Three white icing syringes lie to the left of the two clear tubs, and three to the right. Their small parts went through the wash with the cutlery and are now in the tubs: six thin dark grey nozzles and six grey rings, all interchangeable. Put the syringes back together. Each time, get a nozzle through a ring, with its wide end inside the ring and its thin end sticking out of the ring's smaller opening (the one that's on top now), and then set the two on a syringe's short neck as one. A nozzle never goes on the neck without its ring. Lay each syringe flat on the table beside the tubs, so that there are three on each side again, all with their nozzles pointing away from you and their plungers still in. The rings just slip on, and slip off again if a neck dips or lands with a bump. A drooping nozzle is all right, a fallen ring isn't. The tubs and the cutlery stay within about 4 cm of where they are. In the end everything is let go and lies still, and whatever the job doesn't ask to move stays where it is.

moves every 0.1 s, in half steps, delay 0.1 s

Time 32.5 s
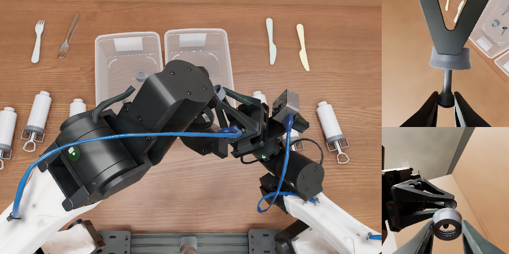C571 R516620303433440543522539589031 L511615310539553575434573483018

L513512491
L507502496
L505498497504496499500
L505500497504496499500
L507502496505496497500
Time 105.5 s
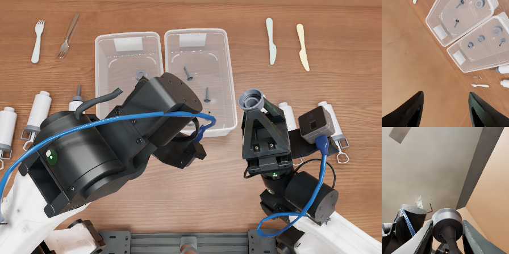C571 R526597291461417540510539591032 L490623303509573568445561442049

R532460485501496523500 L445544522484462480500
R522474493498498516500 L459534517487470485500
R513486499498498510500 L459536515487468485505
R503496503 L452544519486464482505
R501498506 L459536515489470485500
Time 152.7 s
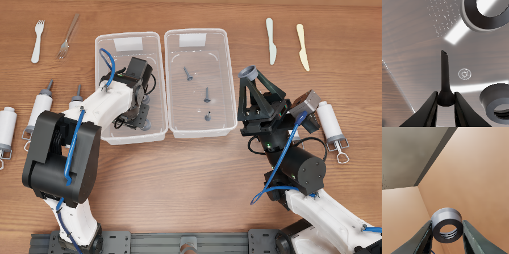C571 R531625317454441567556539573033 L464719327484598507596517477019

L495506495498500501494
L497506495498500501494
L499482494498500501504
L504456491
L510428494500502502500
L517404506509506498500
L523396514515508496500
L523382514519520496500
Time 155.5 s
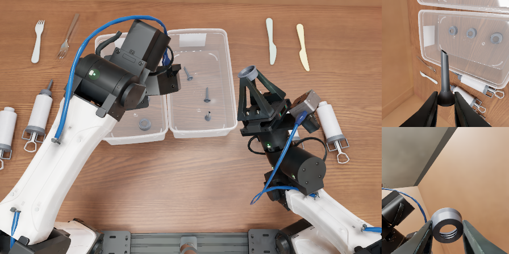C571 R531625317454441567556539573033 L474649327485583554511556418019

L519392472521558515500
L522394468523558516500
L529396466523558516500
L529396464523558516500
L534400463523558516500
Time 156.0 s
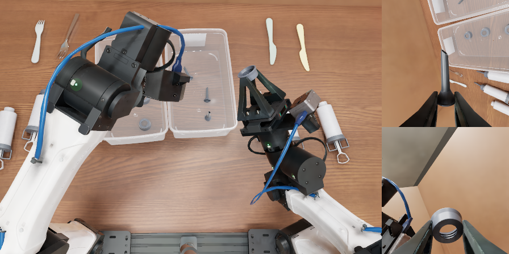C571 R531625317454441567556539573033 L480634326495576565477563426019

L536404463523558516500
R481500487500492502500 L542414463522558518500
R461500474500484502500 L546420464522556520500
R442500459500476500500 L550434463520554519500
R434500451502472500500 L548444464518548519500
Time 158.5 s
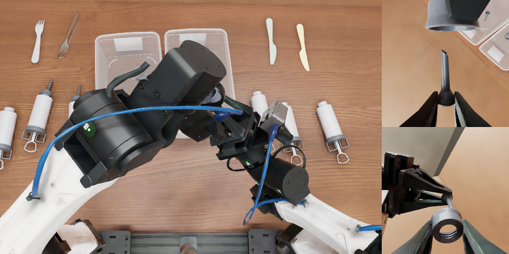C571 R514626305440442555537540584033 L504616316522560577427563472019

R500494500 L501500494
L506508499
L506506501
L504502501
hold
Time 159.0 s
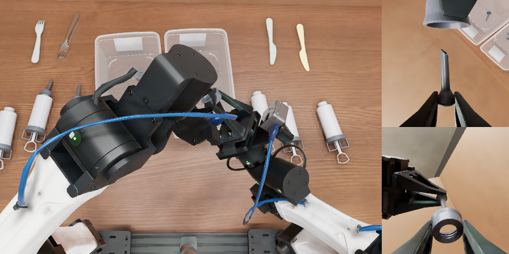C571 R514625305440441554537540584033 L503615314524559577428564473019

hold
hold
hold
L504502501497498503500
L506504499496498507500
L509504498496496509500
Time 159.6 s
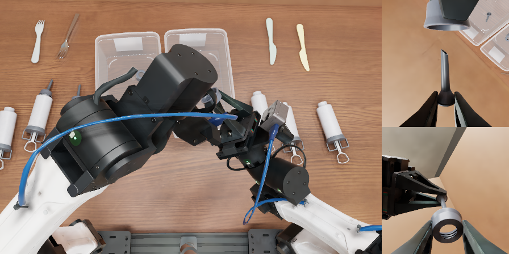C571 R514625305440441554537540584032 L504615314524560576428563473019

L509500496496496507500
L505494497497492505500
L500492500499492506500
L504492501499492504500
L504496499501492506500
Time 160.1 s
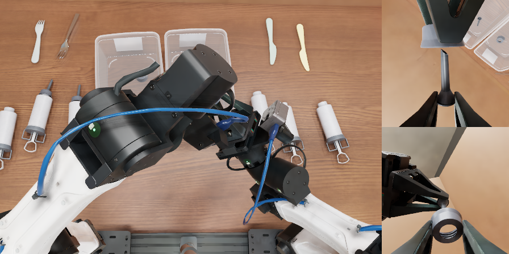C571 R514625305440441554537540584032 L506618313520566573424557469019

L507498498501492502500
L507500498504492501500
L505502497504492501500
L502502500502494500500
L499502504501494502500
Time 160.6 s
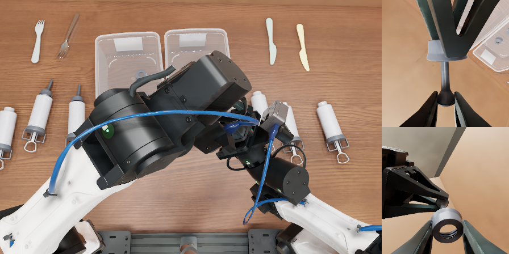C571 R514625305440441554537540584032 L508618311518566573423556468019

L497502503501494502500
L497502505501494502500
L497502503
L497502503
L497502503
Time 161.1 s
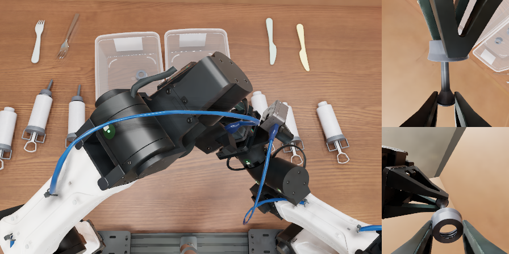C571 R514625305440441554537540584032 L508618311518566573424556468019

hold
hold
hold
hold
hold
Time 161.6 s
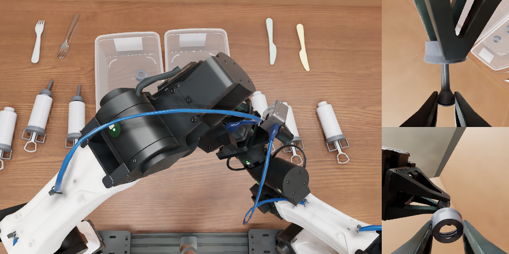C571 R514625305440441554537540584032 L508619312515566573424555466019

hold
hold
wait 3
L508506494502500500500
L513510489504498501500
L515516487
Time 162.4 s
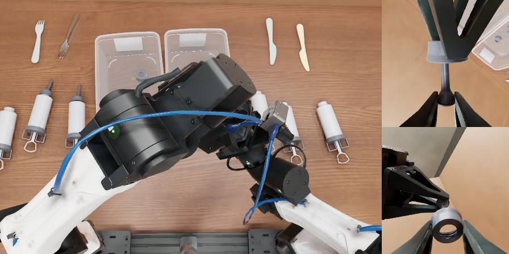C571 R514625305440441554537540584032 L509618311516566574424556467019

L510518492
L505514495
L501510496
L501508494
L502508492
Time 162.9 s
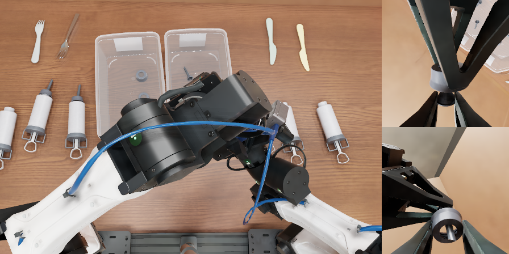C571 R514625305440441554537540584032 L512621309515565574423555467019

L504508491
L501506494
L497504497
L494502499
L495502497
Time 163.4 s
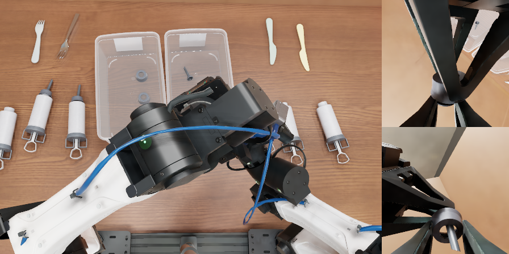C571 R514625305440441554537540584032 L513623309514565575423555467019

L497500495
L497502495
L497500495
L497500495
hold
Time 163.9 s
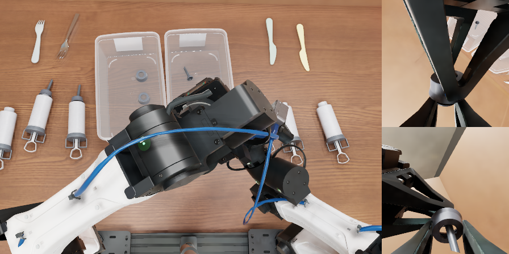C571 R514625305440441554537540584032 L513623308514565575424555467019

hold
hold
hold
L500500500500500500527
L500500500500500500527
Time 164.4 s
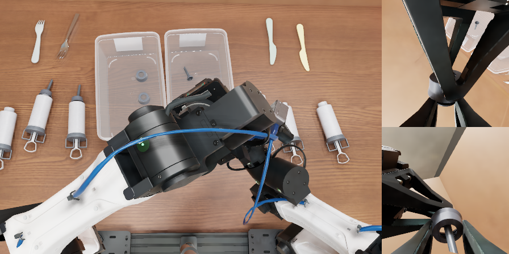C571 R514625305440441554537540584032 L513623308514565575424555467024

L500500500500500500515
hold
hold
hold
L493482486
L484464471
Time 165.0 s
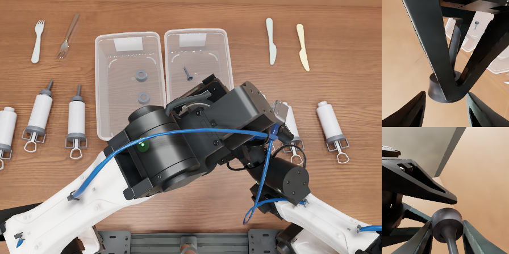C571 R514625305440441554537540584032 L513623308514565575423555467044

R506482493503498505500 L469454474499494494500
R513464489505498512500 L464460487501488486500
R521440482507498520500 L452492505495478486500
R526428479508498527500 L436504511492470484500
R525438483504498526500 L436510511491472487500
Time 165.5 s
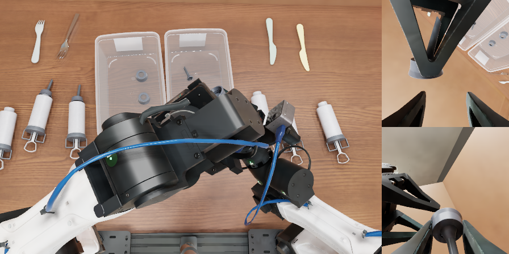C571 R516619303443435551534538586032 L507617303515566574428558463044

R529440480504496528500 L437520513489470487500
R536438480503496530500 L438532518484468488500
R534440479504496528500 L442534519484470488500
R539438476503494530500 L440536516485468486505
R542438473503494532500 L438538518483466484505
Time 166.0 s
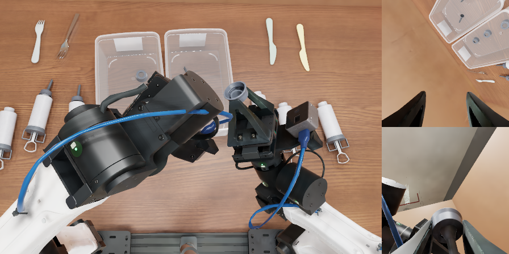C571 R521604298454423545526537589032 L493622306506570571442560445045

R534448477502494527500 L449530516487470487500
R531458483500494525500 L447534516485468484500
R528466488499494520500 L440540518484464482500
R521478491498494516500 L449532514487470487500
R514488495497496512500 L450534512487470485505
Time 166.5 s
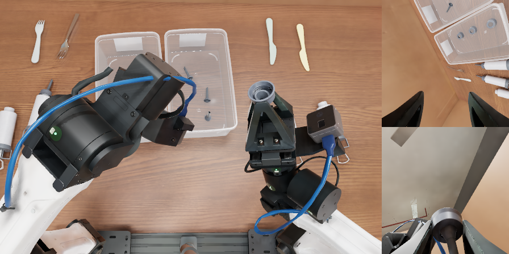C571 R528594293465416541518537591032 L480628309496576565462559429048

R504498501497496505500 L443540515486466482505
R501500504495498503500 L450534512487472487500
R501500504 L450536511487472485500
R501500504 L444542511486468482500
R499504506 L451536509487472487500
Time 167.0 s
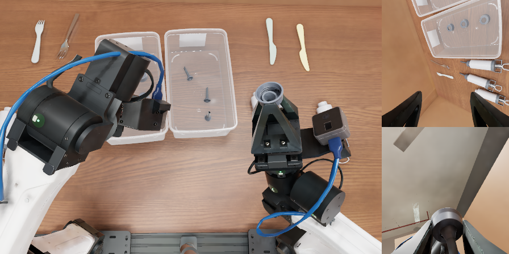C571 R529592292467414540517537592032 L469635311491581557483556419052

R497504505 L450538511487470485505
R497504505 L445544513488468483505
R497502503 L451538509489472485500
R497502503 L451540507487472485500
R497502503 L444542509488468483500
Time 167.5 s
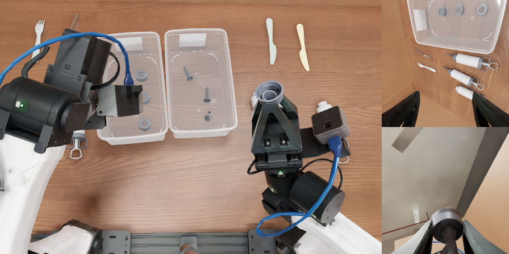C571 R529593292468415542516538591032 L457643314486586549506550414056

L451538509489472485500
L451542509490472483506
L446548511490468481506
L451542509489472485500
L449546506488472483500
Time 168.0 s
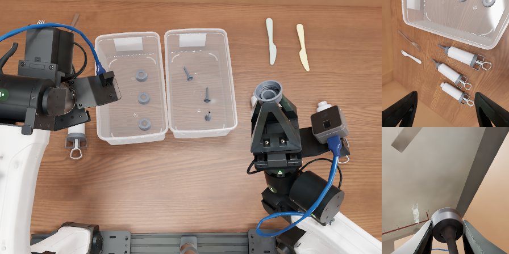C571 R529593293468415542516539591032 L446651315485590541530544415062

L444552511488468483500
L448554510487472485500
L448558512486470482505
L444560511486468480505
L448556510488470481500
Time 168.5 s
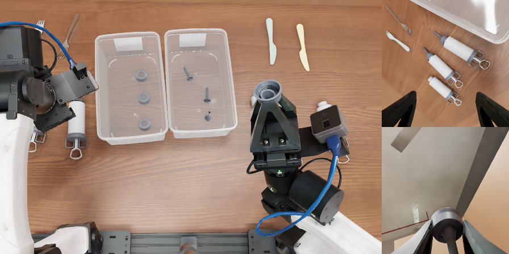C571 R529593293468415542516539591032 L434658316486593535550537422065

L446560510488470481500
L442562509489468479500
L445558507488470481500
L445562505489470479500
L441564506491468479500
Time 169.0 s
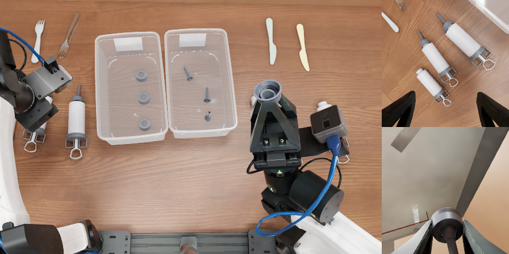C571 R529593293468415542516539591032 L422667318488595528569528434066

L445560505491470479500
L444564503491470479500
L442566502493468478500
L444564501493470480500
L445568499491468477500
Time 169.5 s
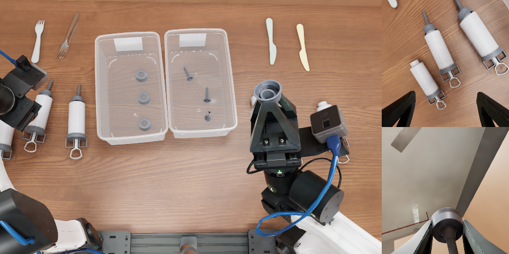C571 R529593293468415542516539591032 L410677319492597523584519450066

L442570500493468478500
L442566500493468478500
L443566498495468478500
L438564501497466479500
L439558504498466481500
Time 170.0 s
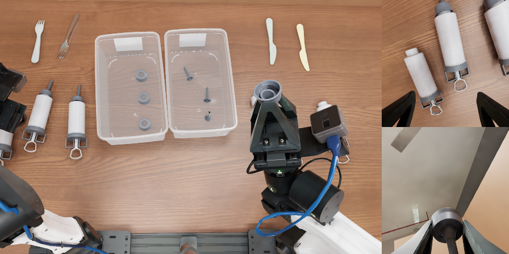C571 R529593293468415542516539591032 L398689318498598519594508468066

L443554505498468481500
L446542510501472486500
L448534512503476488500
L454530510503480488500
L463522509504484491500
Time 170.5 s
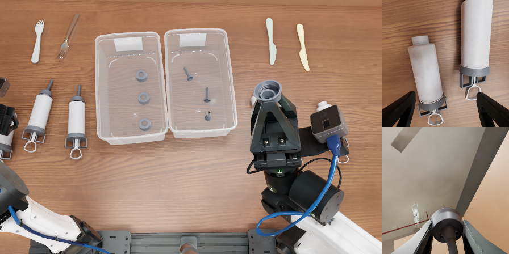C571 R529593293468415542516539591032 L389699317504598517599499486066

L467520508504486493500
L469516509503488495500
L469518509501488494500
L469518507501490494500
L469518507501490494500
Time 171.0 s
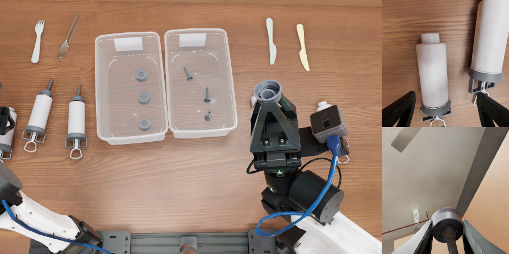C571 R529593293468415542516539591032 L386702317505598518600496493066

L469518507503490495500
L471516507503490495500
L478512507503494495500
L482510508501496496500
L482508508
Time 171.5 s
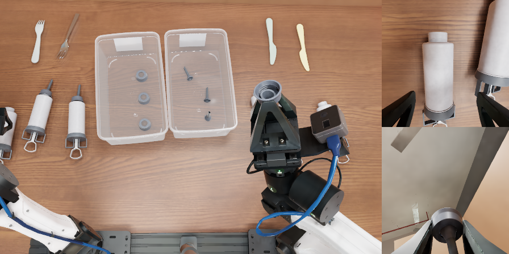C571 R529593293468415542516539591032 L383703317506598518600494498066

L484508506
L484508506
L489508502
L494504501
hold
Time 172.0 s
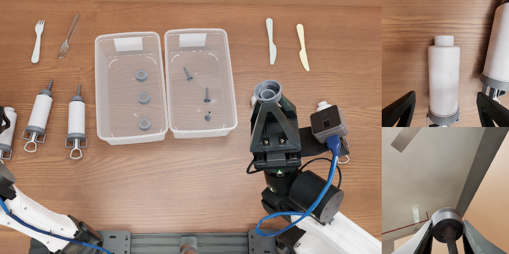C571 R529593293468415542516539591032 L381704318507598519600494499066

hold
hold
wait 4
L503522495
L506544491
L512562493
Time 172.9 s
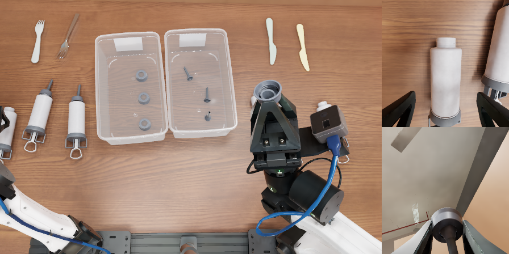C571 R529593293468415542516539591032 L380705319506598521600495499066

L521572491495500495500
L520570495495500495500
L524566495495500495500
L524546495495500495500
L524530494495500495500
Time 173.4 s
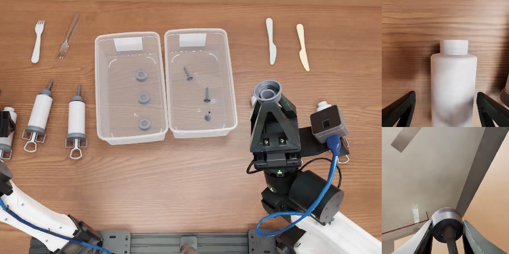C571 R529593293468415542516539591032 L380715320505598521600495499066

L520518495497500495494
L520516495497502495494
L520516495497502497488
L520516495497502497488
L515514496497502497488
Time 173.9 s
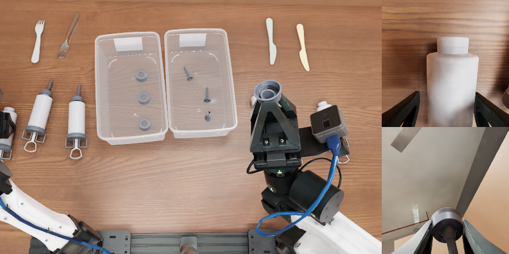C571 R529593293468415542516539591032 L381717319506598520600494500054

L511506498499500498488
L506504499498500500488
L504502499500500500488
L504502499500500500494
L505502497498500500494
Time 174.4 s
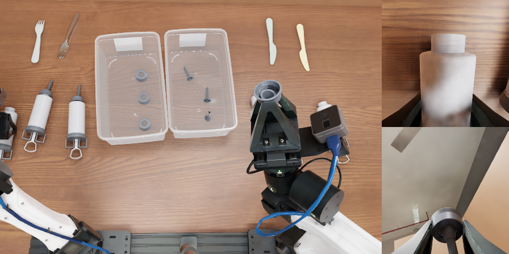C571 R529593293468415542516539591032 L382718319507598520600493500044

R498508501499502496500 L503484495498500500494
R495516503498502491500 L500464490500500500504
R492532508496506483500 L497434485
R485548511494508474500 L490406483
R488548507496508474500 L476402498508500510500
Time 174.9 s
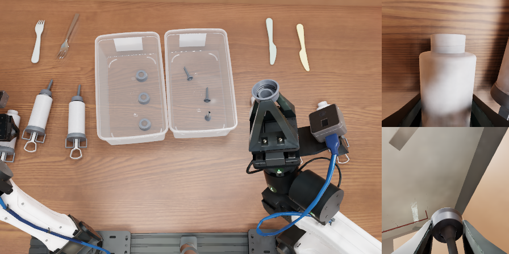C571 R528594294465417543517540590032 L385717316512598515599488500044

R483566510494510464500 L476384515520506517500
R480582516492514455500 L489378512524510518500
R478590515493514451500 L517380514531516518500
R478586513495514452500 L536390521537522519500
R484572508498510458500 L544416513532520514500
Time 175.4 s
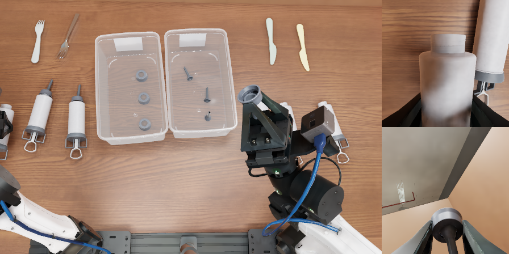C571 R525606297451430551532540586032 L387703316509597522600492496044

R486574509500510459500 L557432520532524512500
R485582511498510456500 L563438521534526512500
R485576511497508460500 L555442520530524511500
R487578511498508458500 L559438520534524512500
R487584511498508456500 L562440523538526513500
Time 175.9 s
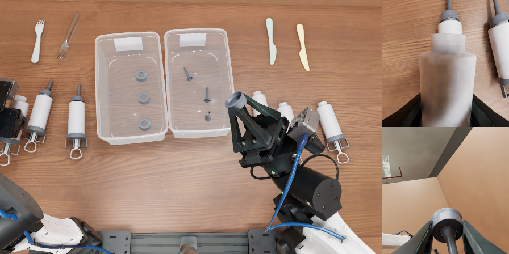C571 R523618300438446557546534582032 L400695319507593537598500481044

R489576510499508463500 L555446518531522510500
R489580510499506461500 L559444519533524510500
R492586515496508456500 L565444522536526511500
R495576511497506462500 L556450516531522510500
R496576509499504461500 L560446517533524510500
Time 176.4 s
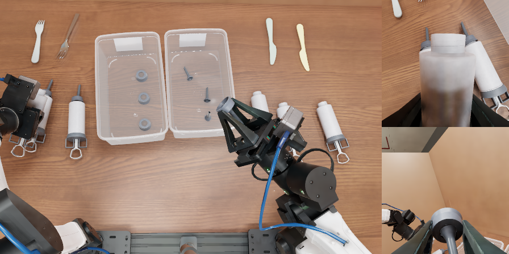C571 R521631304429465561556526579032 L413689322509585553594510468044

R495584511499504454500 L564446518536524511500
R496574507499504463500 L555452511531522510500
R499566506501502461500 L559448512533522508500
R499574512498502456500 L564448516536526511500
R502558509500502465500 L555454509529522509500
